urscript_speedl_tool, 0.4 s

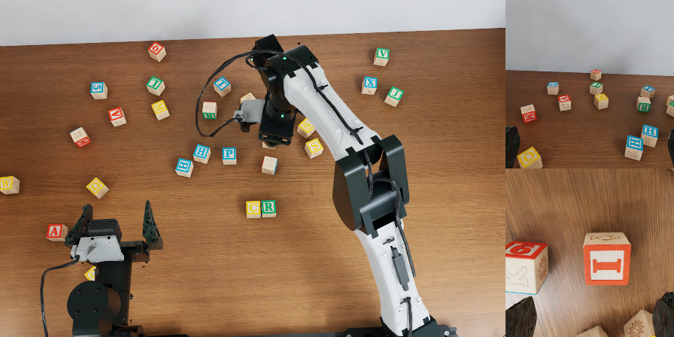R 38 838 420, -11 99 0, 16 2 99, 59. L -241 715 209, -5 5 100, 100 -2 6, 101. Camera 910, -1 93 37, 100 1 0

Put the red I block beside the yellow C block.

speedl(in_tool([0.001, 0.001, 0.001, 0.01, 0.00, 0.00]), a=5) # right
rq_move(103) # right
speedl(in_tool([0.000, 0.000, 0.000, 0.00, 0.00, 0.00]), a=5) # left
rq_move(0) # left
